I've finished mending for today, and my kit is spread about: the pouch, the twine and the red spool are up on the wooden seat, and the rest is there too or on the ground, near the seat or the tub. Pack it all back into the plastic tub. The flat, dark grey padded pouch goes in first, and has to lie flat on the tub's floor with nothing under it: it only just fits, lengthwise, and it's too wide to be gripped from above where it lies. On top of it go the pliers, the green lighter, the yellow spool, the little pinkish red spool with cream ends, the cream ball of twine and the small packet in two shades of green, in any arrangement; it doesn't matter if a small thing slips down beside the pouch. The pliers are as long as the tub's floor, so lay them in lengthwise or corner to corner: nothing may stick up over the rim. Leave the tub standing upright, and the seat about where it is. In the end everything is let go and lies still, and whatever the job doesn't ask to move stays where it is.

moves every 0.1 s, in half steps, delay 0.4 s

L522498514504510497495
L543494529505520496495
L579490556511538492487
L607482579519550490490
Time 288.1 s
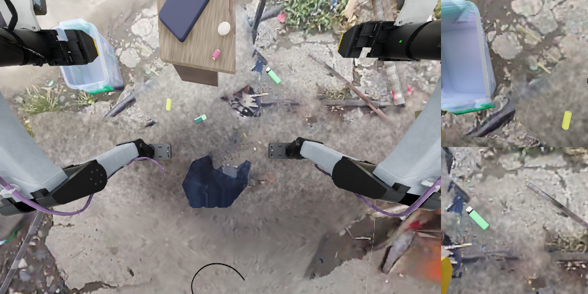C592 R586603309501588547600499499093 L409603308498587549600501502093

L624470593529558489485
L632460600537562487490
L636454602545562486484
L638452605547562485489
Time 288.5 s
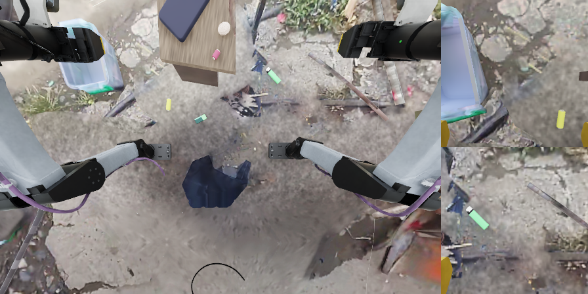C592 R586603309501588547600499499093 L416604312505588548600500491082

L634450601551558487486
L627450597552554490492
L609448584550546489490
L597448576547540490494
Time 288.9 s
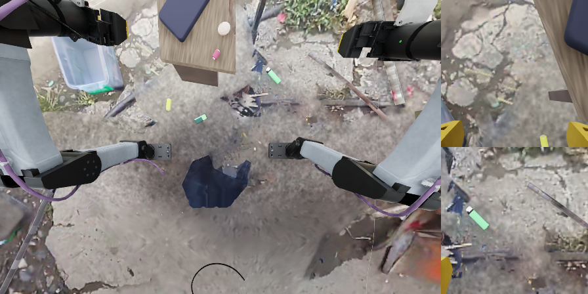C592 R586603309501588547600499499093 L436604325525581553592497461062

L576452561542532491494
L566456551536526493500
L545460534526518494500
L529464521519512495500
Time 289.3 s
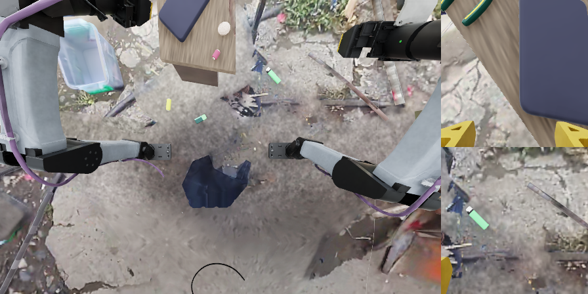C592 R586603309501588547600499499093 L454602337542570558580502440047

L520468514515510494500
L517468510515508494500
L516468509514508496500
L514470508512506495500
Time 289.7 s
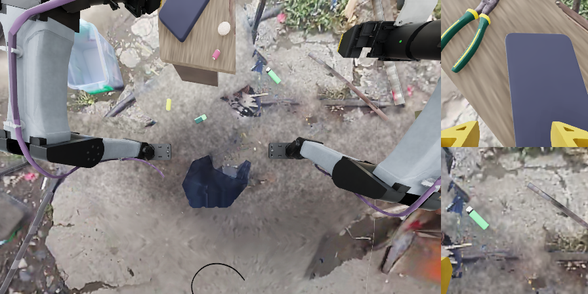C592 R586603309501588547600499499093 L461600343548563561574508433043

L513474505509506496500
L510484503506504497500
L505494503
hold
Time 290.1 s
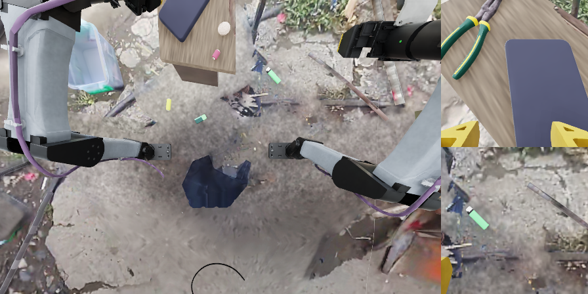C592 R586603309501588547600499499093 L462599344550561562572510432043

hold
hold
hold
hold
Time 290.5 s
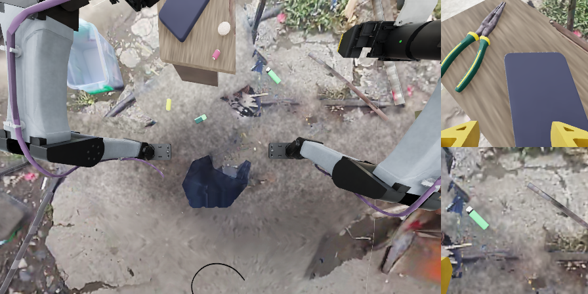C592 R586603309501588547600499499093 L463595345552557563571511431043

hold
L517508514
L538518531
L567532556501500498500
L583544577502496497500
L590546592505492496500
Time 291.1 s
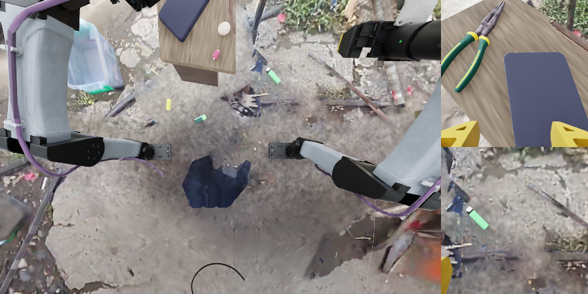C592 R586603309501588547600499499093 L464596345553557563571511430043

L594542599506490494500
L586530596508488493500
L578524590508488493500
L559524575505488496500
